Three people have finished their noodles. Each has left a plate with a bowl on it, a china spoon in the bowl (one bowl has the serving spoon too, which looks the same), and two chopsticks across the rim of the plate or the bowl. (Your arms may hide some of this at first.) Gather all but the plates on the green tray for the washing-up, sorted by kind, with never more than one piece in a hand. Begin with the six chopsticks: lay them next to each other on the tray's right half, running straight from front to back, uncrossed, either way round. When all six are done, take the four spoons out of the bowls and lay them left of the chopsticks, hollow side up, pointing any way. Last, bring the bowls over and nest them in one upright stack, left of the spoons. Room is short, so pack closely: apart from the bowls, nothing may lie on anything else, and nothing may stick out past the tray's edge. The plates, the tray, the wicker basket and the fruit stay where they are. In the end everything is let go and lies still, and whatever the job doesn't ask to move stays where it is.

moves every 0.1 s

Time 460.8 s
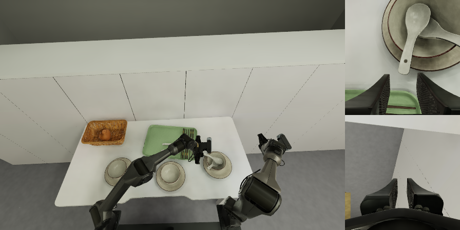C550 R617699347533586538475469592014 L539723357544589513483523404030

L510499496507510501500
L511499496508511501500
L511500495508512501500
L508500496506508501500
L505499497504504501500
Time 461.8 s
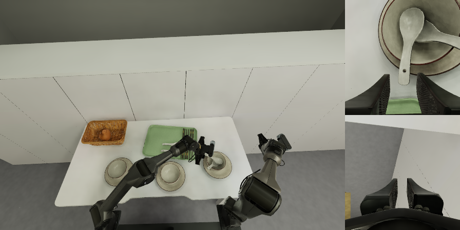C550 R617699347533586538475469592014 L542723355545588515470531410030

L502499499
hold
hold
hold
L499511503
L500521506499501501500
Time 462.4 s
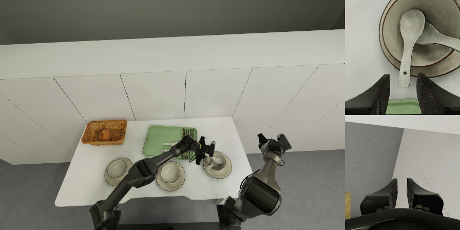C550 R617699347533586538475469592014 L543724355545588515470531410030

L501522507
L501519509
L501508507
L502499506
L503495506501500497500
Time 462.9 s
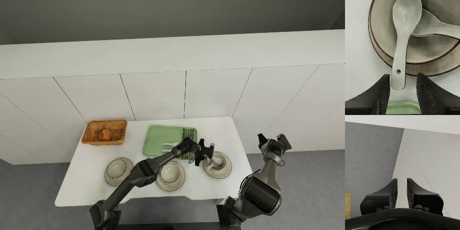C550 R617699347533586538475469592014 L542731356542589514468529410030

L503495505501500497500
L502496505500500497500
L501497504
L501498504
L501498503
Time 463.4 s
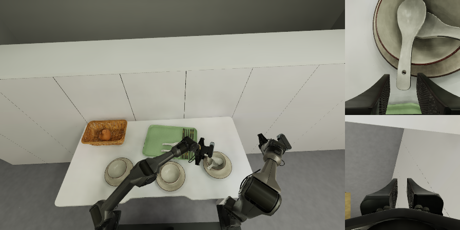C550 R617699347533586538475469592014 L543730357544588514469530410030

L500499501500500499471
L500500500500500500471
L500500500500500500486
L500500500500500500486
L500500499500500500486
L500490499
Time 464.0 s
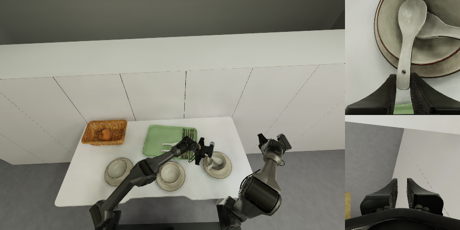C550 R617699347533586538475469592014 L543730357545588514469530410016

L500480499501500499490
L499468499501499498490
L498458498502499497490
L496452501501499497490
L493452504
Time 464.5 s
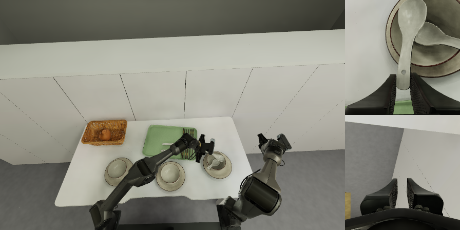C550 R617699347533586538475469592014 L543719358548586515470533410015

L482468513499498498490
L472483521498497498490
L467494527497497498490
L466499531497498498490
L468500530497498497490
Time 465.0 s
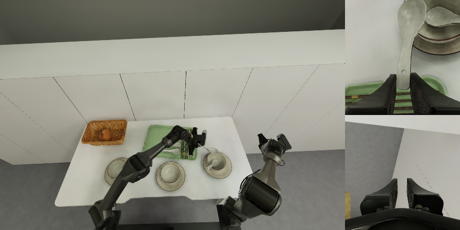C550 R617699347533586538475469592014 L532715367549586514474529408015

L468499528498498496490
L470499526498498495490
L471500526499498495490
L471501527499498495490
L470502527499498495490
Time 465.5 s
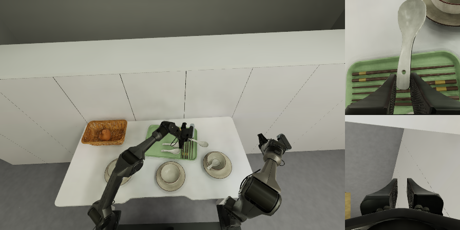C550 R617699347533586538475469592014 L519718379553584513479527406015

L470502527499498494490
L470503526499498494490
L471504526499498494490
L471505526499498495490
L471508526498498495490
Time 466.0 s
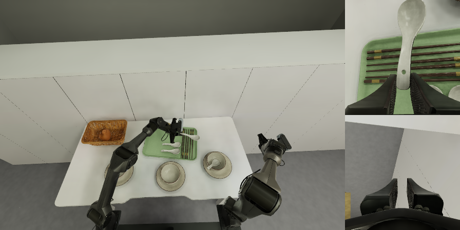C550 R617699347533586538475469592014 L506719391559579514485528405015

L471513525497498495490
L471515524497499495490
L472514522497499495490
L473514521497500495490
L473514521497500495490
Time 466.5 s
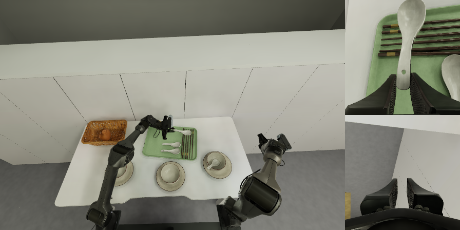C550 R617699347533586538475469592014 L493726403564575516492527404015

L474517520497500495490
L475518519497500495490
L484512511498500496490
L487512508498501496490
L490512507498501496490
